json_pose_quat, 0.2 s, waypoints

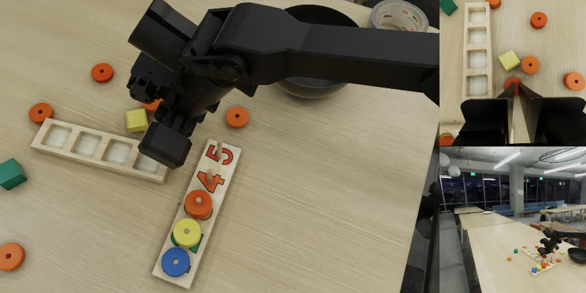R 564 -173 25, 45 -12 -88, -25 -97 0, 6. Camera 456 129 549, 4 -44 -89, -100 -9 -1
{"arm": {"position": [0.564, -0.173, 0.025], "rotation": [0.029, 0.963, -0.124, 0.239], "gripper": 0.006}}

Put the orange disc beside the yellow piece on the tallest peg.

{"arm": {"position": [0.564, -0.172, 0.029], "rotation": [0.032, 0.963, -0.124, 0.239], "gripper": 0.008}}
